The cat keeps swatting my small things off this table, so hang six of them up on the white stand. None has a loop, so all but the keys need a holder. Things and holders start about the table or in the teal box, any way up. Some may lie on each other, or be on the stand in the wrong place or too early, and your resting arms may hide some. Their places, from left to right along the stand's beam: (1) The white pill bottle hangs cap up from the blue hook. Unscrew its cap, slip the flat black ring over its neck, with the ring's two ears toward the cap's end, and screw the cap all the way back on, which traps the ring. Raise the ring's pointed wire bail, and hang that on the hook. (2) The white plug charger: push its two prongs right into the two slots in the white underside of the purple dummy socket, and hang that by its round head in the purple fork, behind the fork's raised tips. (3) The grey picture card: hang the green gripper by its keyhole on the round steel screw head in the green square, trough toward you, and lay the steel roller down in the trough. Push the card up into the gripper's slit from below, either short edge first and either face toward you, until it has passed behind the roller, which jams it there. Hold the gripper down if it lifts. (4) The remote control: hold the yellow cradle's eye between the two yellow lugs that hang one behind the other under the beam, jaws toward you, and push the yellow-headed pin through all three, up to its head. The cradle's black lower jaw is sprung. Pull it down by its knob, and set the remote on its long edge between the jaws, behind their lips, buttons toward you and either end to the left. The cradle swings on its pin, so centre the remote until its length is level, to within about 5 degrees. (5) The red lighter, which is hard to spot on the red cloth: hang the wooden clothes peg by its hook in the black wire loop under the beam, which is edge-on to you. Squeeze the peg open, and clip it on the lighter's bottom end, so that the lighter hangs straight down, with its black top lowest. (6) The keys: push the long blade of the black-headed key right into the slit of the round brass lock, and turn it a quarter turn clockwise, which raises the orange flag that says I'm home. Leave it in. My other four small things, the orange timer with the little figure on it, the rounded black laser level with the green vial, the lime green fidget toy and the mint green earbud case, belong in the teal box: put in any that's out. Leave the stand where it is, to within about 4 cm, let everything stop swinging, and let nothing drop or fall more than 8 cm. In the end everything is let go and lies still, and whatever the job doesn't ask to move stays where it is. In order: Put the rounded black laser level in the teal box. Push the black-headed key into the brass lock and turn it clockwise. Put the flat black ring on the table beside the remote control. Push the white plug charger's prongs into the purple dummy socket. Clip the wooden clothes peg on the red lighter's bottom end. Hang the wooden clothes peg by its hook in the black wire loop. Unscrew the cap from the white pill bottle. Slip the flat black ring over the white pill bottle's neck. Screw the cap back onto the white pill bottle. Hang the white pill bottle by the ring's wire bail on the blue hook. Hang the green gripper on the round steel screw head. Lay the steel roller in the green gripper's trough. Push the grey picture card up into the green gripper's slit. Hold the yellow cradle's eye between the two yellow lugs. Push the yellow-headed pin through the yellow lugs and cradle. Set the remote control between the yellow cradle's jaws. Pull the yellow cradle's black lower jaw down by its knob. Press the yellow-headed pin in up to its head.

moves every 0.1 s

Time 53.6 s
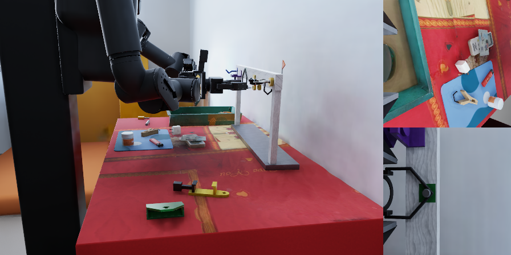C514 R549532543600501507507500400073e466524458 L493563610490569428401498512075e431486636

R508499500e513497498
R507497501
R503499501500499500460
R501500500500499500460
